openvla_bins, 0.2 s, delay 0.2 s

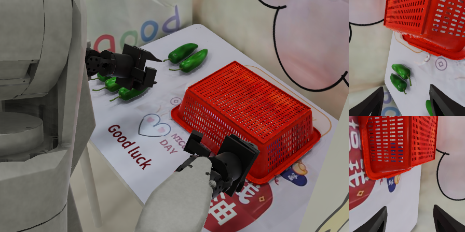R 153 87 934, 53 -11 84, 38 -85 -36, 53. L -50 -117 1152, 73 5 68, -26 94 22, 54. Base. Head 0 62. Camera 870, 0 -72 -70

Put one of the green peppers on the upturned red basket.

127 129 128 128 127 129 153 137 108 147 93 119 93 154 128 128 128 128 128
